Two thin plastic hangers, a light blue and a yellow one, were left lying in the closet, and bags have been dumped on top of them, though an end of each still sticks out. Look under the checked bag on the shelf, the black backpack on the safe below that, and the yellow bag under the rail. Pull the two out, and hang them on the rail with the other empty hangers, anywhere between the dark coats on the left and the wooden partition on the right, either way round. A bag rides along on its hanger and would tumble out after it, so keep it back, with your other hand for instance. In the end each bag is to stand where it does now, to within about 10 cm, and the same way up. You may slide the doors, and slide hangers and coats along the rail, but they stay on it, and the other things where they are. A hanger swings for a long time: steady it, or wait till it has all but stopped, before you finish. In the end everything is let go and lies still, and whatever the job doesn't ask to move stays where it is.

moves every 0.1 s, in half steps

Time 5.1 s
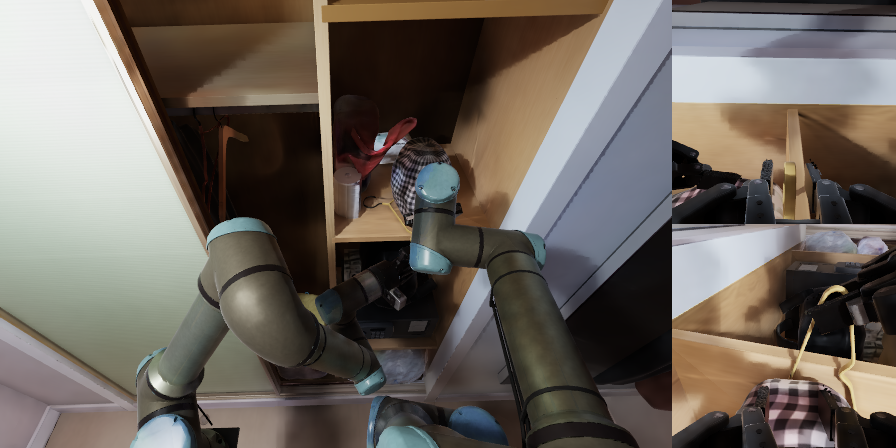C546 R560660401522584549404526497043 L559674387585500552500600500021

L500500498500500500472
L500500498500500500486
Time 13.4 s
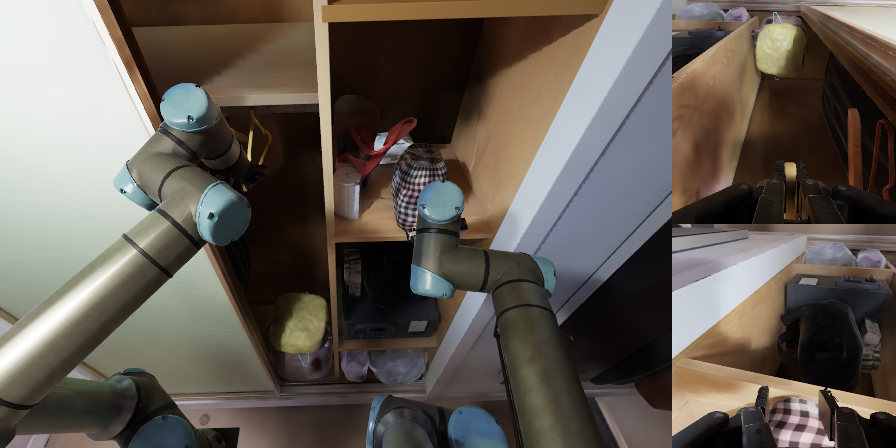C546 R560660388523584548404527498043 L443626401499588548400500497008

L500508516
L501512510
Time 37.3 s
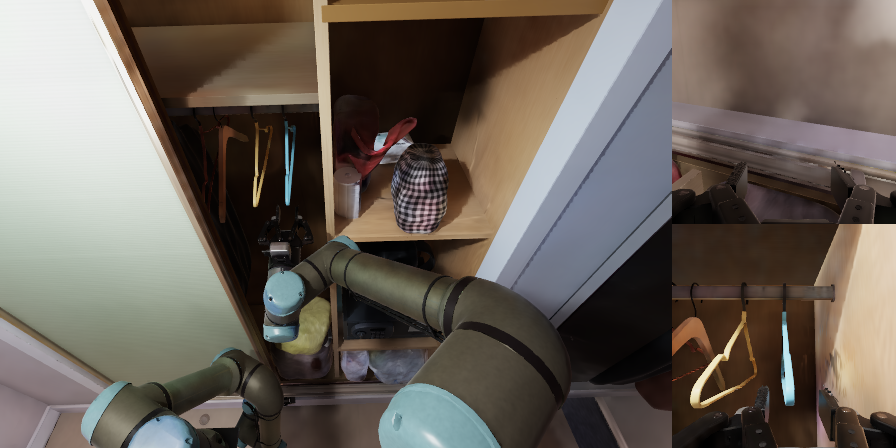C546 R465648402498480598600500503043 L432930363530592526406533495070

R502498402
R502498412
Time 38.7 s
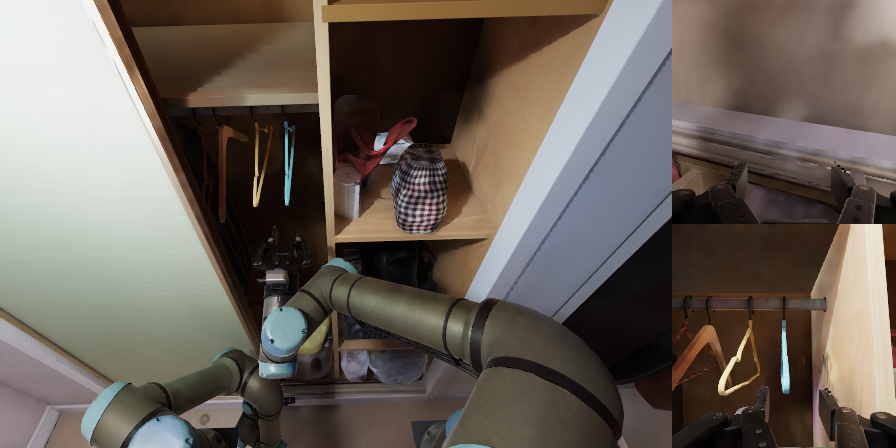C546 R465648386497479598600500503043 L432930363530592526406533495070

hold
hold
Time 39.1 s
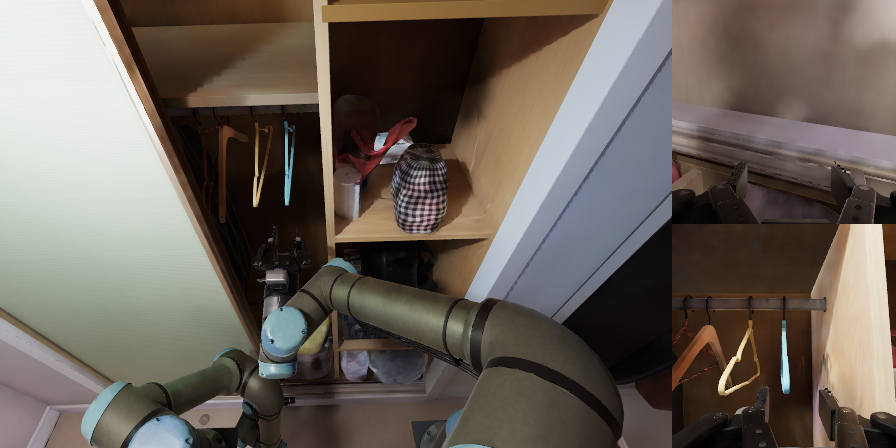C546 R465648386497479598600500503043 L432930363530592526406533495070

done
